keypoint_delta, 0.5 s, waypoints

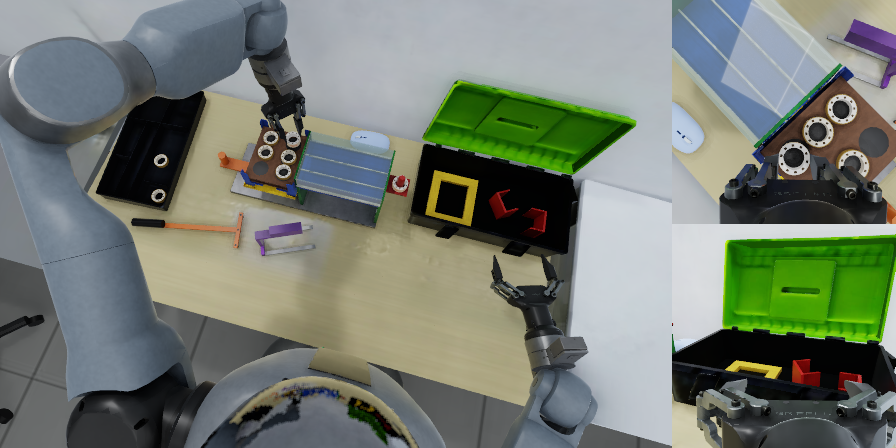R 403 831 198, -2 26 97, 100 0 2, 103. L -102 789 470, 9 98 -16, -86 0 -50, 34. Camera 948, 0 95 31, 100 0 0

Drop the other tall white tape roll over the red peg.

L545430486536500520475500489
